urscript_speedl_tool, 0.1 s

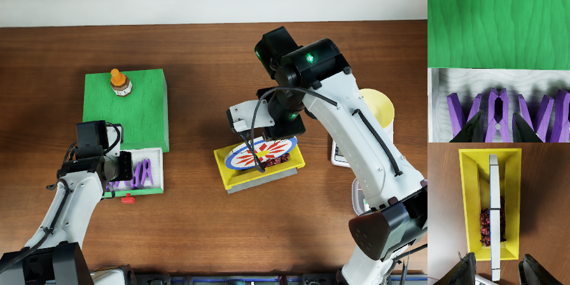R 104 685 285, -17 99 -2, -26 -3 97, 30. L -249 848 262, -5 93 36, 100 2 8, 24. Camera 906, -1 94 35, 100 1 0

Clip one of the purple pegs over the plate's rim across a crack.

speedl(in_tool([0.000, 0.000, 0.000, 0.00, 0.00, 0.00]), a=5) # right
rq_move(176) # right
speedl(in_tool([0.003, 0.004, -0.002, 0.00, 0.00, 0.00]), a=5) # left
rq_move(189) # left
